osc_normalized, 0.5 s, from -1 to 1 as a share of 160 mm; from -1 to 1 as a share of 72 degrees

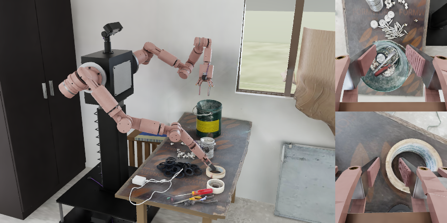R 628 -99 25, 55 33 -77, 51 -86 0, 36. L 469 297 315, 1 -26 -97, -100 -1 0, 53. Camera 939 -1676 929, -32 88 -34, 94 34 0

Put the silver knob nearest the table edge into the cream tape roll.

[-0.214, 0.041, 0.296, 0.004, 0.002, 0.039, 0.11, 0.000, 0.000, 0.000, 0.000, 0.000, 0.000, -0.33]
